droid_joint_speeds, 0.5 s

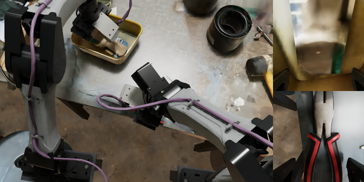R joints 45 94 46 -31 -8 -31, 192 -6 25, 5 23 -97, 97 -24 -1, 64. L joints -5 130 102 -61 -3 108, 437 201 39, 3 5 -100, -92 39 0, 78. Camera 33 2 785, 27 4 -96, 13 -99 0

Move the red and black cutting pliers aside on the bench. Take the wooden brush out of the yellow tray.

[0.00, 0.04, -0.03, 0.06, 0.00, 0.00, 0.29, 0.00, 0.03, -0.05, 0.08, 0.00, 0.00, 0.13]
